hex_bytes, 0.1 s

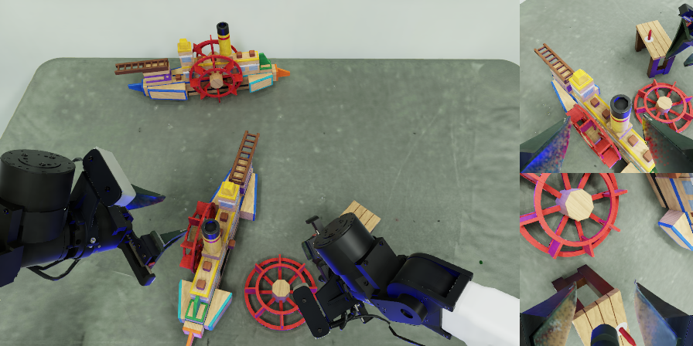R 97 596 237, -25 85 47, -46 -53 72, 44. L -126 462 249, 61 63 48, 57 8 -82, 59. Camera 715, 0 82 57, 100 0 0

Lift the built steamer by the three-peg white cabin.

8618168298667BB63281B75D7AC7BB888896787509
